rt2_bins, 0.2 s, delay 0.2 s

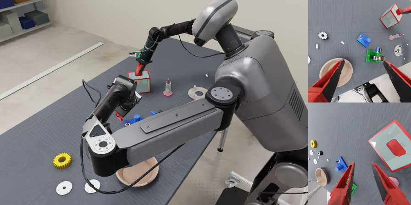R 571 -139 177, 26 38 -89, 12 -93 -36, 41. L 363 218 251, 31 -42 -85, -20 -91 37, 90. Camera -140 808 906, 42 -66 -63, -84 -54 0

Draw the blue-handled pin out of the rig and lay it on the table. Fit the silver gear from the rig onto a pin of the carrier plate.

0 79 164 112 151 158 120 137 128 128 128 128 128 128 0
